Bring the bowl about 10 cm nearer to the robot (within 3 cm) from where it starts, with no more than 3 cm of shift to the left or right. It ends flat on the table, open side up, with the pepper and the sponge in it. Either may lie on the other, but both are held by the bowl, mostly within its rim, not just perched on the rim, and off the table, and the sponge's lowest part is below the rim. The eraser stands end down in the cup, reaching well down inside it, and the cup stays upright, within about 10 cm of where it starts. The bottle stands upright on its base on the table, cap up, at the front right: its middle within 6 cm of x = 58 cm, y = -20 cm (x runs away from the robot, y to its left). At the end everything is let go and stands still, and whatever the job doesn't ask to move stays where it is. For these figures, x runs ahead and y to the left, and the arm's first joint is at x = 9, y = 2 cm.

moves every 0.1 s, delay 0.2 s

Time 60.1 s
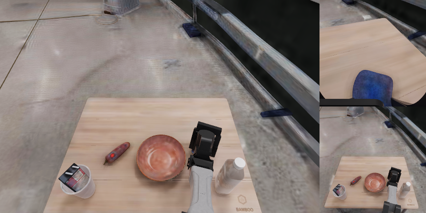C549 R545683352533552579592499461059

R493429496507499499490
R487430492506500499490
R475444485
R466446479501500501490
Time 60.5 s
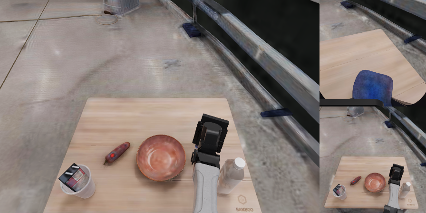C549 R546666350534549580592500460059

R457446477502501500490
R463456482
R462468481
R463478479500502500490
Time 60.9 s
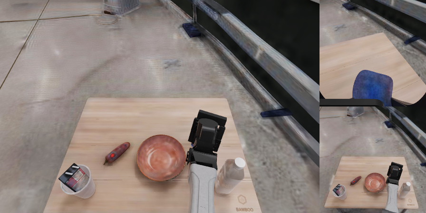C549 R536655346533549581592501461059

R460483475499503500490
R467479481
R465476482
R464475482503502500490
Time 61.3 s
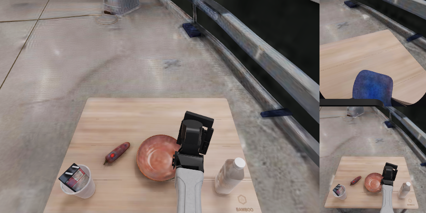C549 R525656342533552579592500461059

R460478479502503500490
R467478484503502500490
R465483483503502500490
R466488481502503500490
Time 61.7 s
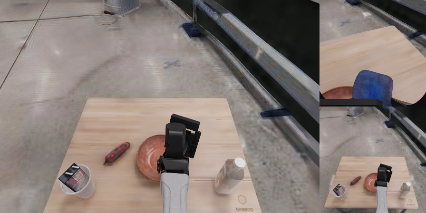C549 R513656338533553578592500461059

R463491480501504500490
R462497485501504500490
R464504487501504501490
R480501488501504501490
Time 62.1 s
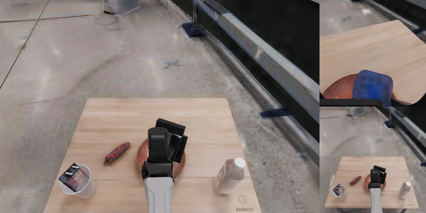C549 R502659335533555577592500460059

R494512493499505501490
R502518498499505501490
R502521500499504501490
R501528500498503500490
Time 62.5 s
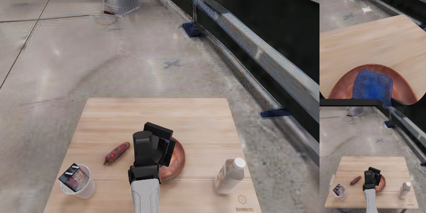C549 R496662333534556575591501459059

R501526500
R502522501
R501514501
R501511502502502500490
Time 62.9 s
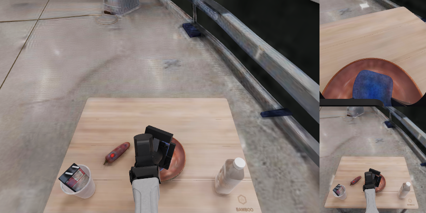C549 R496671333535560572590499457059

R501509502503502500490
R501510501503502500490
R502511500
R502511500
